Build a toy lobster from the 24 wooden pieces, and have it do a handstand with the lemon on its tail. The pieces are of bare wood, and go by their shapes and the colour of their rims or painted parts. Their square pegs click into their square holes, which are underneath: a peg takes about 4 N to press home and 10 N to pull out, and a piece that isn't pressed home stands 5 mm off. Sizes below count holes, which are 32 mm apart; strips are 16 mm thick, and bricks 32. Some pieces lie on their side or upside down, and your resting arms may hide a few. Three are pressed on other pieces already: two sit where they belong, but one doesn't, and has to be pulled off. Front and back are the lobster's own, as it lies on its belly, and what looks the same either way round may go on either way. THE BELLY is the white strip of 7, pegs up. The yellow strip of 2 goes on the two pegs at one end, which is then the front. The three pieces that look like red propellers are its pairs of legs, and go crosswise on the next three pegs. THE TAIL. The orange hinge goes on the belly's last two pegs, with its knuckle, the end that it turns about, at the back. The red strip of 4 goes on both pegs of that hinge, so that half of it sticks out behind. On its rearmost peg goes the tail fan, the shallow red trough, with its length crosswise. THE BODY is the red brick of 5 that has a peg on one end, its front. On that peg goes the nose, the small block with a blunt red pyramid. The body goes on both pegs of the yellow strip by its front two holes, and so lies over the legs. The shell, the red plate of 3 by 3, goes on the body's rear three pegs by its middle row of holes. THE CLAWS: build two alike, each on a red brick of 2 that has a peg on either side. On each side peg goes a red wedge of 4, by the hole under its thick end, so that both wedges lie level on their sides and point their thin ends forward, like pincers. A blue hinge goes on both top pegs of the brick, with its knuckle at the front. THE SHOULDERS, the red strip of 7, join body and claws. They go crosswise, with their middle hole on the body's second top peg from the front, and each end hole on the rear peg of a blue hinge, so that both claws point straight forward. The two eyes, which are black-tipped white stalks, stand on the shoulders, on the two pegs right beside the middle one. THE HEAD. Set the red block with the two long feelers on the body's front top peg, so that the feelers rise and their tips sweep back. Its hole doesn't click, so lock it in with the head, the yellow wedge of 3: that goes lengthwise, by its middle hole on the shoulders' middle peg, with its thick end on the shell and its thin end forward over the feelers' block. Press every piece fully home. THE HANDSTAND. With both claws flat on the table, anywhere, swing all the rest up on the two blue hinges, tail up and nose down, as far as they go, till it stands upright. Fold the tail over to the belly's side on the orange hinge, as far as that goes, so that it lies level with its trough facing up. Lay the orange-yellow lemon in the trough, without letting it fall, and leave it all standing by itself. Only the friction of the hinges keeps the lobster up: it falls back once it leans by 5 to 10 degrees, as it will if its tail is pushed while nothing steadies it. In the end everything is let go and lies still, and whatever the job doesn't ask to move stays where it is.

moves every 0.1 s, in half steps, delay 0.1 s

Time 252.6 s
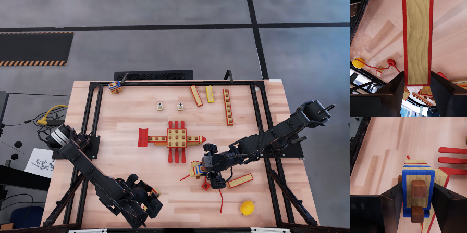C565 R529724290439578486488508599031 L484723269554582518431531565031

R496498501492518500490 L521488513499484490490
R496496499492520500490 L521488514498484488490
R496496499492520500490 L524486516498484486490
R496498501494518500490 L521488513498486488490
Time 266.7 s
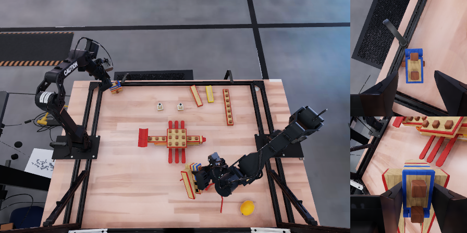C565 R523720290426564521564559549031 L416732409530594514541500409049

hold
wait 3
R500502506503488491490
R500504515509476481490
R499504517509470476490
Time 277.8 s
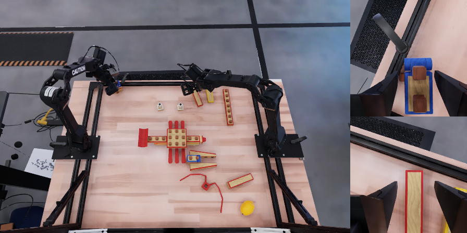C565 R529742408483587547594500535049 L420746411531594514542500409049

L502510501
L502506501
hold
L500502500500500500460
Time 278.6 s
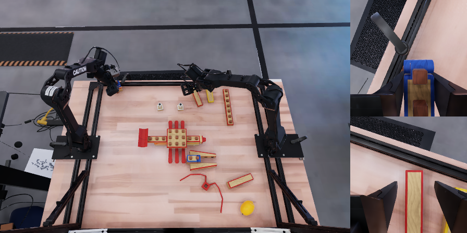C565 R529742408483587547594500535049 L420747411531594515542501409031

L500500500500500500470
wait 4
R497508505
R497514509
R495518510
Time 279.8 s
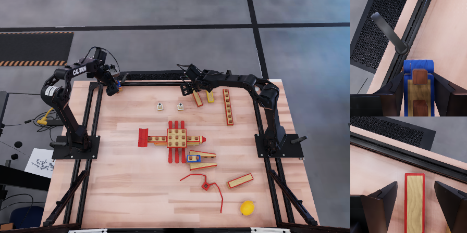C565 R529746410483587547594500534049 L420747411531594514542500409031

R495510506
R495508506498498501500
R495506506
R497506505
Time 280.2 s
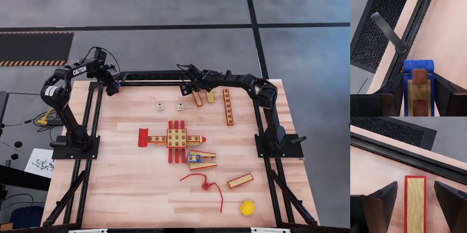C565 R528748411483587546594500535049 L420747411531594514542500409031

R497508505
R495508506
R495508504
R495506504
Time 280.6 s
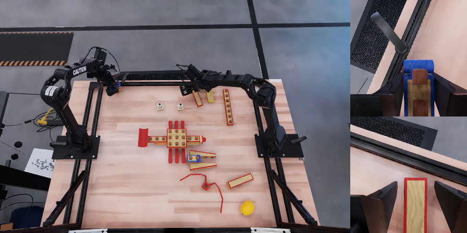C565 R528750412483587546594500535049 L420747411531594514542500409031

R499504502
R497504505
R497506503
R495508506
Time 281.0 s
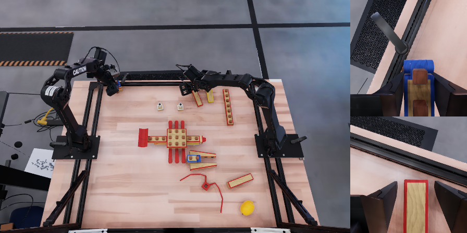C565 R527751413483587546594500535049 L420747411531594514542500409031

R497504503
hold
hold
R498498501500498500460
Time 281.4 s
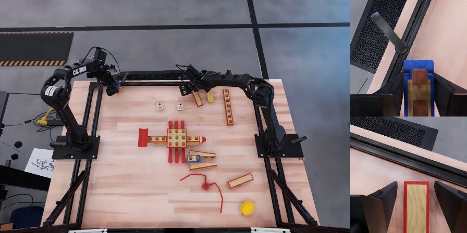C565 R527752413483587546594500535049 L420747411531594514542500409031

R498498501500498500460
R500500500500500500464
R500500500500500500470
R500500500500500500470
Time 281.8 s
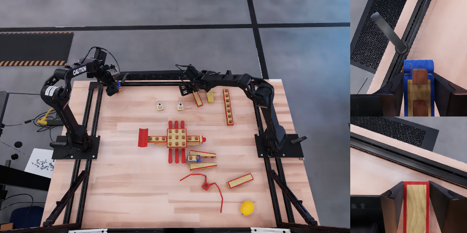C565 R527752413482587546593500536031 L420747411531594514542500409031

R500500500500500500470
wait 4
R499470498501500504490
R497440497500498506490
R493426490497496518490
R487428483494492529490
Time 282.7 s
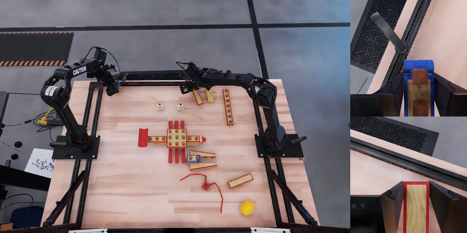C565 R527745413479586546593503536031 L420747411531594514542500409031

R485446479492490536490
R483456480493492538490
R485462479493492538490
R485458479493492538490
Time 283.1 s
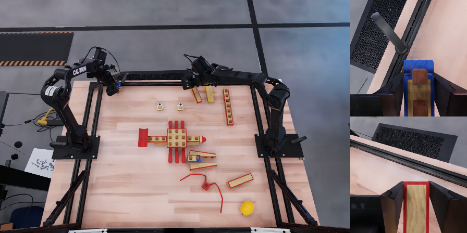C565 R523734409457581540588527540031 L420747411531594514542500409031

R483460478493490538490
R483460480491490538490
R483460478491490538490
R483462478491490538490
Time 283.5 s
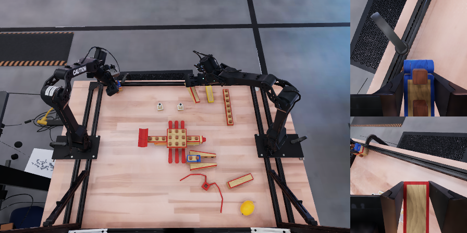C565 R520726405435568533575552542031 L420747411531594514542500409031

R485476484494494527490
R488490489496496516490
R489496493499498511490
R492498494499498509490
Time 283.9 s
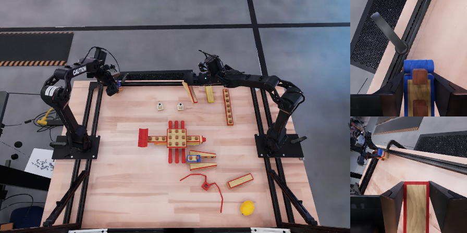C565 R516722403423557528563565542031 L420747411531594514542500409031

R492502494
R494506495
R493508498
R493506498
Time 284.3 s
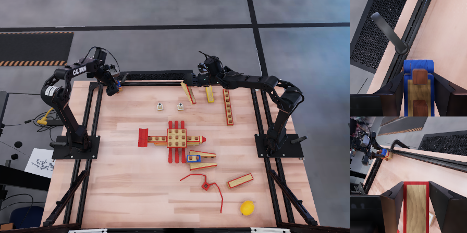C565 R515722401420554527560568542031 L420747411531594514542500409031

R493506498
R493506498
R493506498501500502490
R493508498
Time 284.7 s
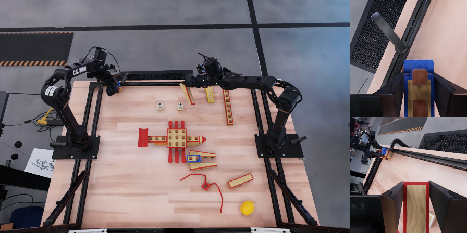C565 R513723401420554527560568542031 L420747411531594514542500409031

R493508498
R493508496
R496504499
hold
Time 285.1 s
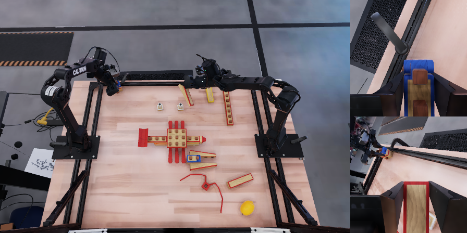C565 R512725400420554527560568543031 L420747411531594514542500409031

hold
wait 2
L504474499502502499490
L506446498
L527444494508516500490
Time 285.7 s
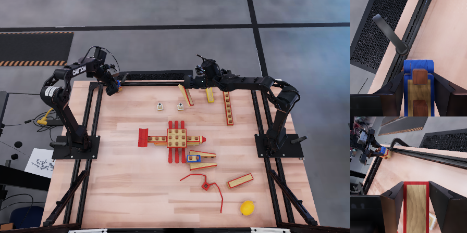C565 R512725400420554527560568542031 L421744411531594515542500409031

L547458488515528500490
L560480484518536499490
L560492484518536499490
L559500482516536497490
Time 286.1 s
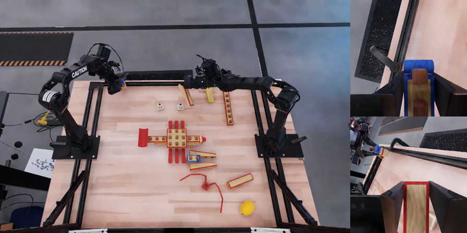C565 R512725400420554527560568542031 L430738408534592517524509403031

L560498484518536497490
L560498484518536499490
L560498484518536499490
L560498484518534499490
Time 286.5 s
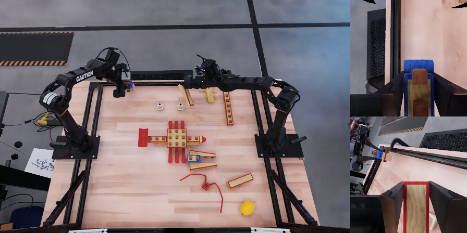C565 R512725400420554527560568542031 L442738405540590518499521402031

L558500484520534496490
L559500482520534496490
L560498484520536496490
L560498484518534497490
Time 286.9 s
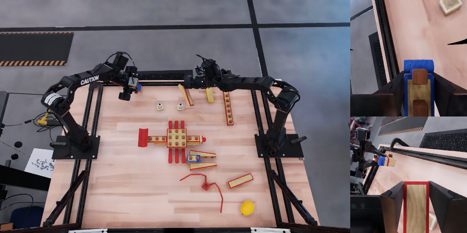C565 R512725400420554527560568542031 L453738402547586520477533409031

L558498484518534497490
L560498484520534496490
L560498484520534496490
L560498484520534496490
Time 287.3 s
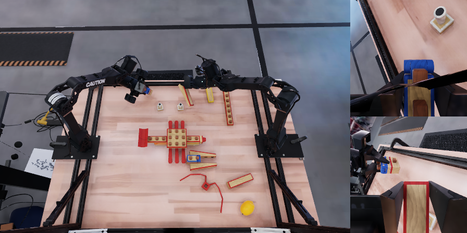C565 R512725400420554527560568542031 L465738398553583518457545422031

L559496482520534496490
L559498482521534494490
L560498484521534494490
L558498484519532494490
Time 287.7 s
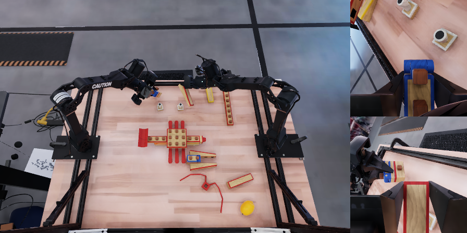C565 R512725400420554527560568542031 L477738395560578516442556441031

L554498486519530494490
L545498489515524495490
L537498491513520496490
L533496492511516497490
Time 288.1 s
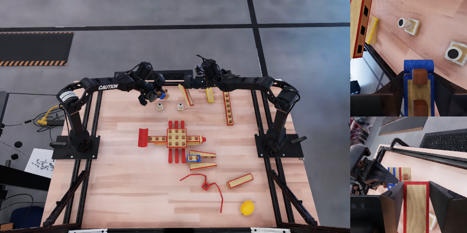C565 R512725400420554527560568542031 L487738392566574512435564460031

L529498491510516497490
L527496494509514495490
L527494494509514495490
L528490496508512498490
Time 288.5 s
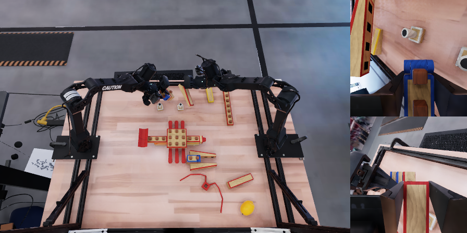C565 R512725400420554527560568542031 L492738390569572510433568471031

L527488498508510498490
L536476502506508498490
L545464505505508496490
L532472503503506497490
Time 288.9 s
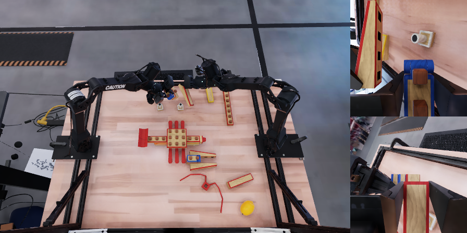C565 R512725400420554527560568542031 L499734390570571509432570478031

L511490501
hold
hold
hold
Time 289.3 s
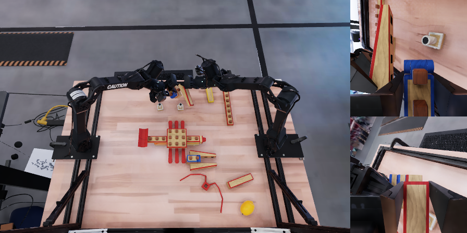C565 R512725400420554527560568542031 L502732391571570508432571480031

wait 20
R498502499499500502490
R495506497
R494506500
R494504500498498501490
R494502500
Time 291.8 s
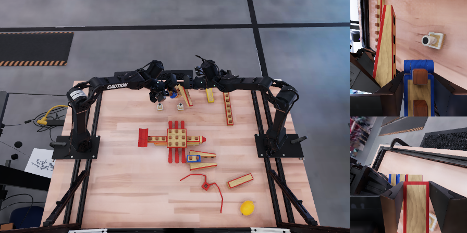C565 R511726400420553527560569542031 L502732390571570508432571480031

R496502499
R496502499
R495502497
R495504497
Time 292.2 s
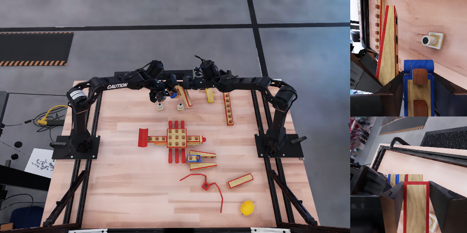C565 R510727400420553526559569542031 L502732391571570508432571480031

R496506499
R494506500
R493508498
R493504498
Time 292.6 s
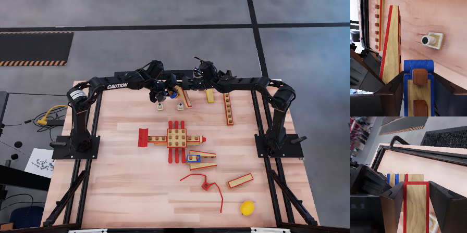C565 R509728400420554526559569542031 L502732390571570508432571480031

R496504499
R493504498
R493508498498500501490
R495506497
